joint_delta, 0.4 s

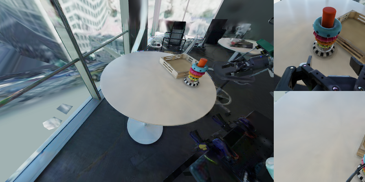R joints -25 6 -19 -142 76 122 40, 456 -205 144, 64 50 -59, 62 -78 1, 88. Camera 279 510 466, 60 -34 -72, -47 -88 2

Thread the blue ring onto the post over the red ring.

R497500497501495491504500
